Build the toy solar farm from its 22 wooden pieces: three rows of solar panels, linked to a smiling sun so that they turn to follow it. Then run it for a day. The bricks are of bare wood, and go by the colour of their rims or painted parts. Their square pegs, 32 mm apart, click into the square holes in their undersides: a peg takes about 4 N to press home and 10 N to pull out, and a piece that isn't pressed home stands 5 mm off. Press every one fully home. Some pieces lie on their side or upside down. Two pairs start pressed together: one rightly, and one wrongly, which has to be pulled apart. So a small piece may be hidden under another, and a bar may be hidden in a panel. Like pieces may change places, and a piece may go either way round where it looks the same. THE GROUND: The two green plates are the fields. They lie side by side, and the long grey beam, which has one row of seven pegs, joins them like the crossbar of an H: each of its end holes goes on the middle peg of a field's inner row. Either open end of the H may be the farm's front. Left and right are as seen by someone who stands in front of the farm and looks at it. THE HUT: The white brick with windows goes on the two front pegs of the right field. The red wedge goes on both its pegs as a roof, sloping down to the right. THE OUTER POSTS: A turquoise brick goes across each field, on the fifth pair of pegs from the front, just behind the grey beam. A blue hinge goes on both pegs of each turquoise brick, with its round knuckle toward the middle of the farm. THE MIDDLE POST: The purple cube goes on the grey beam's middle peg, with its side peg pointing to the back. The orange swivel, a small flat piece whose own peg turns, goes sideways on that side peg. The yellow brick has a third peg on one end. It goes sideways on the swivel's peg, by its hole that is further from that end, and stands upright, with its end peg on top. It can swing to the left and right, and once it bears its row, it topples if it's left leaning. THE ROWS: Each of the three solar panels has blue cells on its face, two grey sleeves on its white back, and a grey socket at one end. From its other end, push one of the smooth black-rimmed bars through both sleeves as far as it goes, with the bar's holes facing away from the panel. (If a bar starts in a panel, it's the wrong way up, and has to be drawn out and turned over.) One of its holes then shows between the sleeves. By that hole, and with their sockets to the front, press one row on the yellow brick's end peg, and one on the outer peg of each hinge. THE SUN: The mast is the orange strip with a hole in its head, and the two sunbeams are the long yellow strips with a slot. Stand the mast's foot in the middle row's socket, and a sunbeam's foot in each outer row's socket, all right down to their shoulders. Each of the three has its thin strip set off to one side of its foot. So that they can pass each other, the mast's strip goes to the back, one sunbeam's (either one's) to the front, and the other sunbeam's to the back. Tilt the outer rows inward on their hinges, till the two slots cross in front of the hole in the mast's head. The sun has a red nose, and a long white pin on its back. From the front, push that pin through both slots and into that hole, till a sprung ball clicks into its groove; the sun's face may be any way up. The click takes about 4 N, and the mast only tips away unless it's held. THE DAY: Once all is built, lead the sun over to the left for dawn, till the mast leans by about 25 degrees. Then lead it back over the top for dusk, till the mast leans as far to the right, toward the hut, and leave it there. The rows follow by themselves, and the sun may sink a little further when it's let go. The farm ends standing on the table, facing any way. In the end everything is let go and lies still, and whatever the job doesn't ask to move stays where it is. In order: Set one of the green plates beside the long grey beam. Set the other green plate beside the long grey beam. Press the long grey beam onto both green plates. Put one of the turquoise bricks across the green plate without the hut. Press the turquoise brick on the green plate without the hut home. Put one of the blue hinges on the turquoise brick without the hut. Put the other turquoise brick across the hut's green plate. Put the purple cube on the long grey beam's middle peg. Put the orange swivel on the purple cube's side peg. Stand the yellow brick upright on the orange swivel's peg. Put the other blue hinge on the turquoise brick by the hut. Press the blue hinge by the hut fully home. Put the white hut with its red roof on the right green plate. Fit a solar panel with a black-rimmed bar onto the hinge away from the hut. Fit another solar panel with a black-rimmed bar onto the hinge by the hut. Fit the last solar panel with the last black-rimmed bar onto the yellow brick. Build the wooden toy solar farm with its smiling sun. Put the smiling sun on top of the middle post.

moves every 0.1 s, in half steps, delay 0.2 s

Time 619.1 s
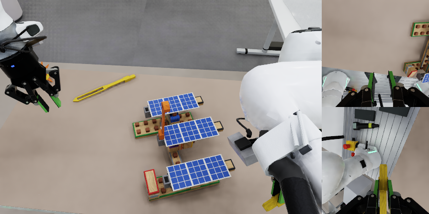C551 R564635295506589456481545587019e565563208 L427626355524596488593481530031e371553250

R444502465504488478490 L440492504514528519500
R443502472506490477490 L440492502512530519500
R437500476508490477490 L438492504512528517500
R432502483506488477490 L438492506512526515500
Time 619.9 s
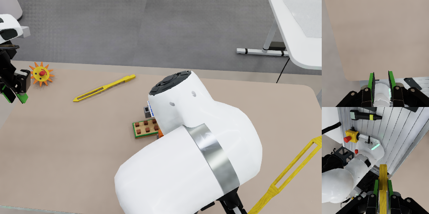C551 R539636284544584468482543588019e562568202 L406622358501600500600499491031e366556244

R439506536516492476490 L494500499
R444506544516492476490 L494500499
R447508550518492476490 L496502498
R451508551520492478490
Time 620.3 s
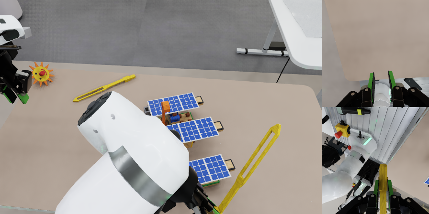C551 R527637290561577481483536592019e555567210 L406622358500600500600500491031e366556244

R453508553522490478490
R453510553522490480490
R453510553524492479490
R457508553524494481490
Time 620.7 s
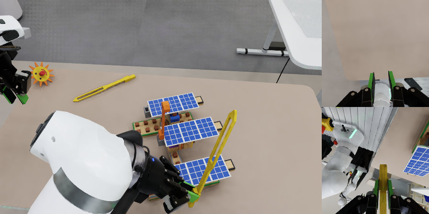C551 R517639301574568497482524595019e542574215 L406622358500600500600500491031e366556244

R473506531513496489490
R476506525513496493490
R474504525515496492490
R471508531517494490490
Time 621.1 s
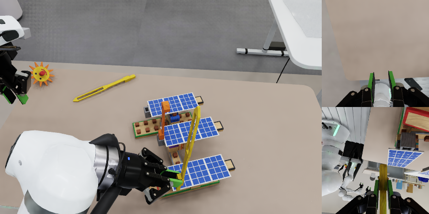C551 R510641310581558509481512597019e531585217 L406622357500600500600500491031e366556244

R482512520509496493490
R489510513506498497490
R491510509
R489514509504498498490
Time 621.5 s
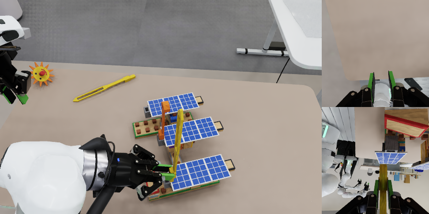C551 R506642315583552517478503598019e527591217 L406622357500600500600500491031e366556244

R491514509
R492512505502498498490
R493512507502500498490
R491514509504500498490
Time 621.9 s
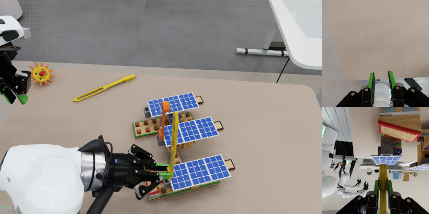C551 R504645317584551519477502597019e526593218 L406622357500600500600500491031e366556244

R493512507
R494506501
hold
hold
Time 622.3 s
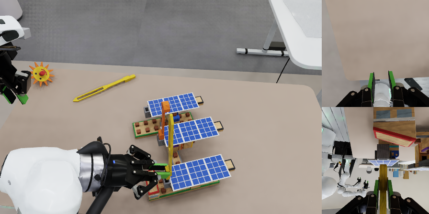C551 R503647318585549520477500597019e524595219 L406622357500600500600500491031e366556244

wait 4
R500506500
R502512500500498502490
R502510500
R502508498
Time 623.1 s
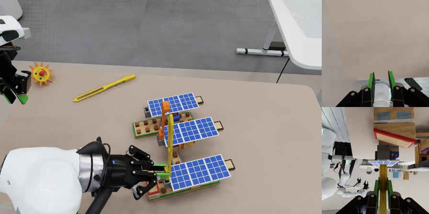C551 R503647318585550520477500597019e524595219 L406622357500600500600500491031e366556244

R500504498
R500506500
R500508500
R500510500
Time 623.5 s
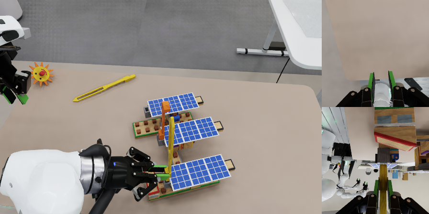C551 R503649318584550520477500597019e525595218 L406622357500600500600500491031e366556244

R500510502
R500506502
hold
hold
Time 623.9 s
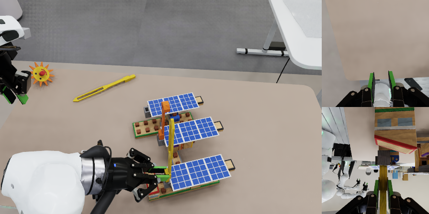C551 R503650318584550520477500597019e524595218 L406622357500600500600500491031e366556244

hold
R500510500
R500518500
R502518502
R502514502
R502512500
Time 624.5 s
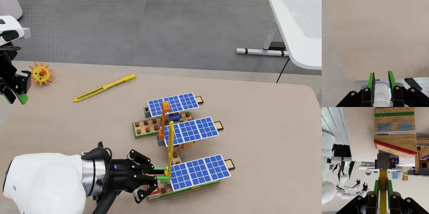C551 R503652318584550521476500597019e524596218 L406622358500600500600500491031e366556244

R502514500
R500512502
R500508502
R500506502
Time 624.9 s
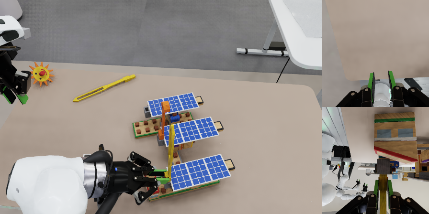C551 R503655318584550521476500597019e524597217 L406622358500600500600500491031e366556244

R500504500
hold
hold
hold
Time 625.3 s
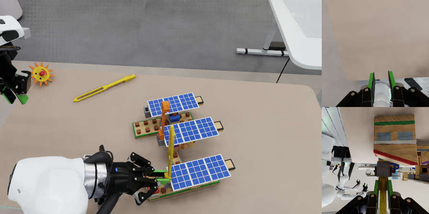C551 R503656318584550520477500597019e523597218 L406622358500600500600500491031e366556244

hold
R500500502496500498490
R500498504492500499490
R500496504490500497490
R500494504488500497490
R499492506483500496490
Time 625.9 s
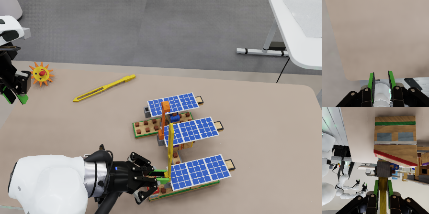C551 R503656318584550519476503597019e523598219 L406622358500600500600500491031e366556244

R499490508479500494490
R499490510479502494490
R499490508479500494490
R499492508479500494490
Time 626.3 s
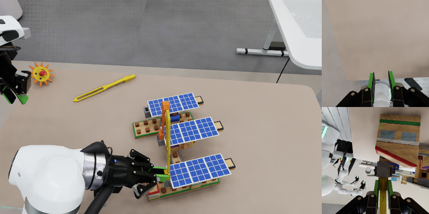C551 R503655320586550513477516596019e521598225 L406622358500600500600500491031e366556244

R499492508479500494490
R499492510479500494490
R499492510479500494490
R499494510479500492490
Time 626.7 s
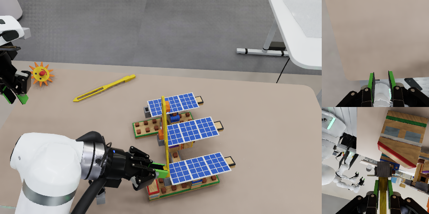C551 R502654322587548505477531592019e520599233 L406622358500600500600500491031e366556244

R497494510479500492490
R497494510479500494490
R497494510479500494490
R497494510479500494490
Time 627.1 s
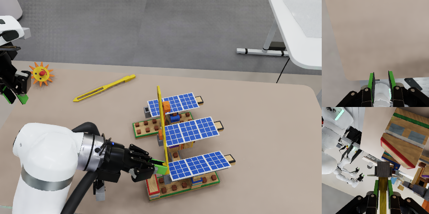C551 R502653324589545498479545587019e518601241 L406622358500600500600500491031e366556244

R497496510479500494490
R499496506487500495490
hold
hold
